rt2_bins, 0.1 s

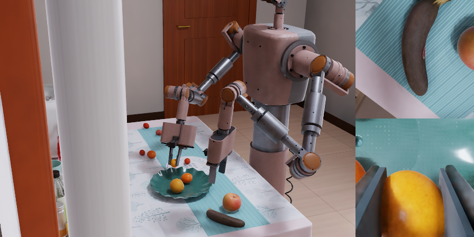R 495 97 82, 30 37 -88, 77 -64 -1, 24. L 443 422 178, 7 -7 -99, -72 -70 0, 78. Camera 989 1665 878, -29 -89 -35, -95 31 0

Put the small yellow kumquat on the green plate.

0 131 137 121 128 128 123 181 128 128 128 128 128 128 1
